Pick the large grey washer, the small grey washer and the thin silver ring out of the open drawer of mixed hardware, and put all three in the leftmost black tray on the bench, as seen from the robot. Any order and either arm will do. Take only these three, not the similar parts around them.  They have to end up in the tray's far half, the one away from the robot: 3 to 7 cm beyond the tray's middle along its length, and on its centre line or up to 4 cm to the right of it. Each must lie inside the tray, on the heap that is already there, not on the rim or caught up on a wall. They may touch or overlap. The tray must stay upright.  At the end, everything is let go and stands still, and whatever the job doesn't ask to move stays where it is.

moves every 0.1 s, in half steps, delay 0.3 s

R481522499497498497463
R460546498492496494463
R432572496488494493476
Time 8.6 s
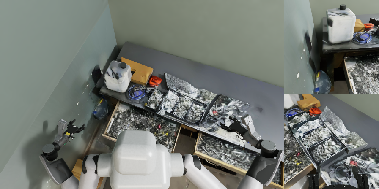C566 R625758319460560570588502548070e604725208 L389784323531556577592503460071e416761207

R415586494485494490494
R401592494483492490500e477526483
R397590495483492490500e481534491
R393580504487492491500
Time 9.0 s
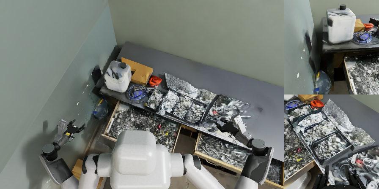C566 R616769319463566565587500550034e602726206 L389784323531556577592503460070e416761207

R389580503487492491500
R387580502485490490500
R385576502483490490500e521522532
R383572505485490490500e530530548
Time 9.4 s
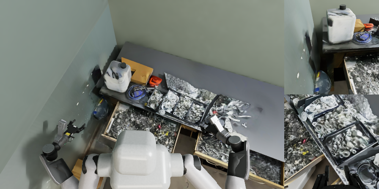C566 R597788319466576555585498553034e600730205 L389784323531556577592503460070e416761207

R379568512487490491500
R378568510485488490500
R377566511485488490500
R378560515487488489500
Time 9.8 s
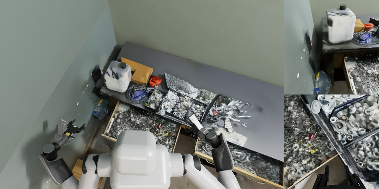C566 R578802319471584546582498556034e603732210 L389784323531556577592503460070e416761207

R377556519487488491500
R376554525489490491500
R374552530489490491500e477566660
R375552530489488491500
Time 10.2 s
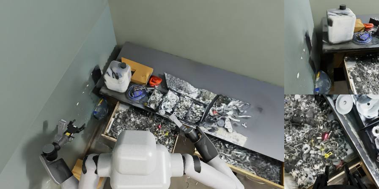C566 R552820319478592531579498562034e609745232 L389784323531556577592503460070e416761207

R387556533488488485500e447536680
R378556533488488485500e416540664
R380552539490490486500
R380554533491480488500
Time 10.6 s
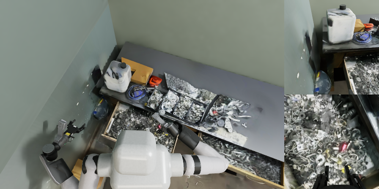C566 R528833321483597519576501565034e602760260 L389784323531556577592503460070e416761207

R379556527491470488500e383496627
R386560529495462489500
R387560535499460490500
R409558525497468490500
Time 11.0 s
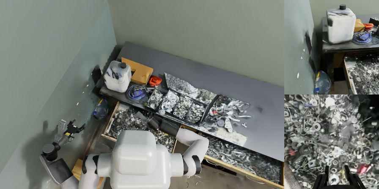C566 R504846325491599507568501574034e581766287 L389784323531556577592503460070e416761207

R427552522500476494500e390462559
R458544520503486495500e422466540
R478534518503490495500
R492518510
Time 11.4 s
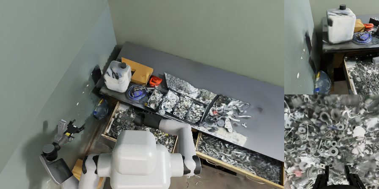C566 R483858329495600501548501588034e558763304 L389784323531556577592503460070e416761207

R498504507
hold
hold
hold
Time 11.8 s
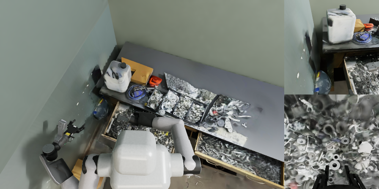C566 R479864331497600502543500590034e547759309 L389784323531556577592503460070e416761207

hold
R499506498
R498512494502500499500
R499518490503500497500
R499518490
R500512492e493496504
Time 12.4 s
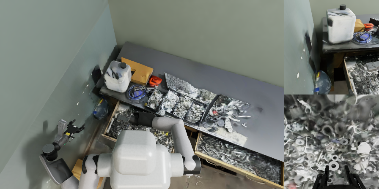C566 R479865331497600503543499590034e547759309 L389784323531556577592503460070e416761207

R501510496502500499500
R503510503
R500508500
R501510496
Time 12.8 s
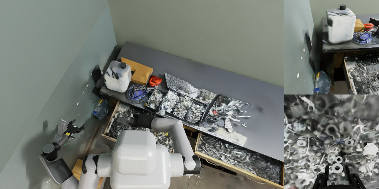C566 R479868329498600504543498590034e546760308 L389784323531556577592503460070e416761207

R499510496
R501510496e491494505
R499508496e491492506
R501506504
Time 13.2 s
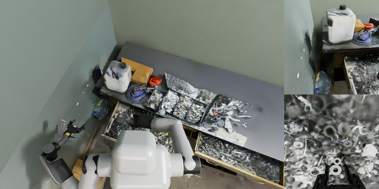C566 R479869330498600505543496590034e545759308 L389784323531556577592503460070e416761207

R502504501
R500500500
hold
hold
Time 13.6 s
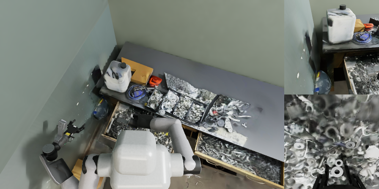C566 R478870330498600505542497590034e543759308 L389784323531556577592503460070e416761207

hold
R502502499
R500504500
R500504500
R501504498
R503504497
R503504497
R503504497
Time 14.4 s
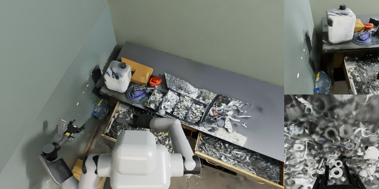C566 R478870330498600505543496590033e543759308 L389784323531556577592503460070e416761207

R503504497
R503504497
R503504497
R505502496
R509500495
R509502495
R506504498
R504506499
R504506499
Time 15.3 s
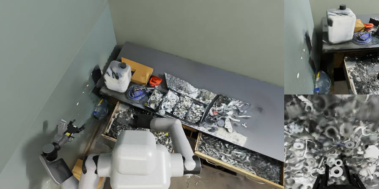C566 R478870330498600505542496590033e543759308 L389784323531556577592503460070e416761207

R504506499500500500486
R504508499500500500486
R504506501501500498492
R506504500501500498494
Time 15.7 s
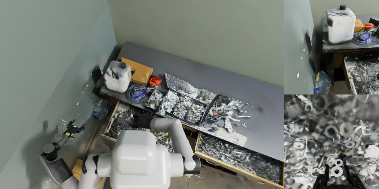C566 R478870329498600505543497590030e543759309 L389784323531556577592503460070e416761207

R506494500
R506484500
R502464499500500500507
R499448504
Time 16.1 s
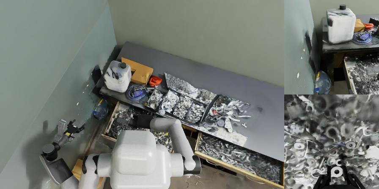C566 R478870329498600505542496591025e543759309 L389784323531556577592503460070e416761207

R497464505e514482515
R497486505e503486512
R500498506
R497498503
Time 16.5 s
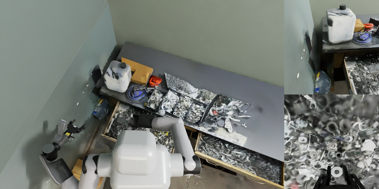C566 R479864329499600505542496590025e547757310 L389784323531556577592503460070e416761207

R497496503
R499496502
hold
hold
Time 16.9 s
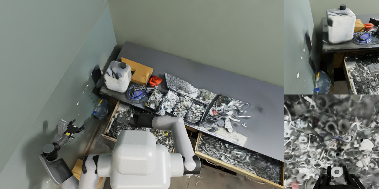C566 R479864329499600505542496590025e547756311 L389784323531556577592503460070e416761207

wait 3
R501470502503506503500
R501442504506512507500
R506408507508518512500
R510388508511522516500
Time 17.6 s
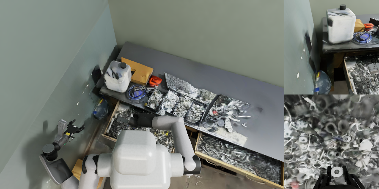C566 R479862330498600506543496590025e549756311 L389784323531556577592503460070e416761207

R519378516513528517500e585478500
R525378522515532517500e577468502
R536376540519534516500
R541380543518536514500
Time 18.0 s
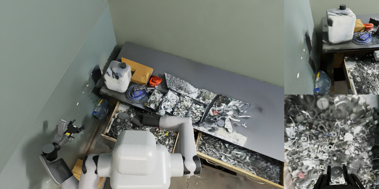C566 R481846332493599513554493584025e560755310 L389784323531556577592503460070e416761207

R550388548516538512500
R554392554516538512500
R565400563515540510500e553438506
R570408568513540509500e551412513
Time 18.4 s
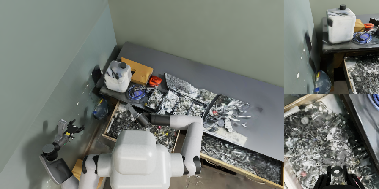C566 R489818339487595528577492563025e576748310 L389784323531556577592503460070e416761207

R585420583514540505500
R590430587511540503500
R594452586505540505500e542448487
R598462594505540505500e538456486
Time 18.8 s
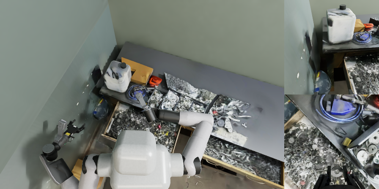C566 R500801349489592538591494541025e586738310 L389784323531556577592503460070e416761207

R600488595504536505500
R596508594500534506500
R583528577497528503500
R562538562497520503500
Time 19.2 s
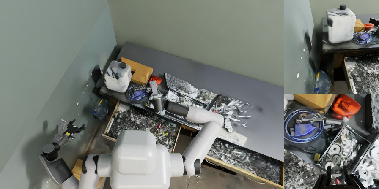C566 R520790369498590544599497511025e594728308 L389784323531556577592503460070e416761207

R538540539497512503500
R521536525496508501500
R507522511
R501510502
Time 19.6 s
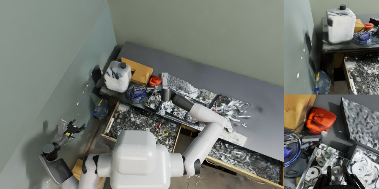C566 R535795384503590543600500493025e596727306 L389784323531556577592503460070e416761207

R498504499
R499504498
R499504498
R499504498
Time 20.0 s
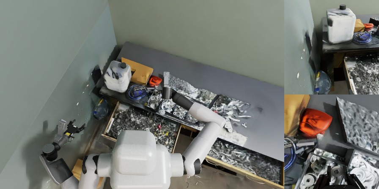C566 R537798386504591542600500490025e595728307 L389784323531556577592503460070e416761207

R499504498
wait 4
R496502499
R493504498
R491504496
R493504498
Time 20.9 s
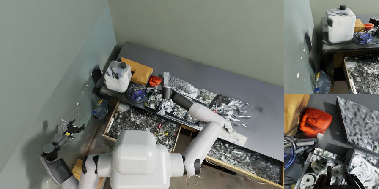C566 R537799386504591542600500491025e595729307 L389784323531556577592503460070e416761207

R495506497
R497508497
R495508497
R496508499
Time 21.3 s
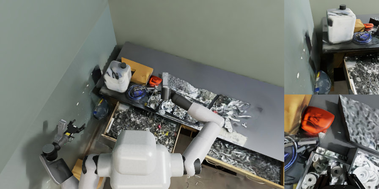C566 R535799386504591542600500491025e594729307 L389784323531556577592503460070e416761207

R498508499e499490504
R500510500e501490502
R501506502
R499504502
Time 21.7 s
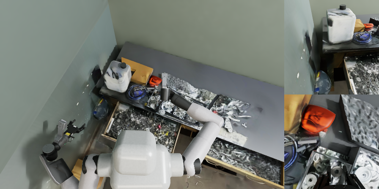C566 R535801385504591542600500491025e594730307 L389784323531556577592503460070e416761207

R498506501
R500510500
R500512500
R500510500
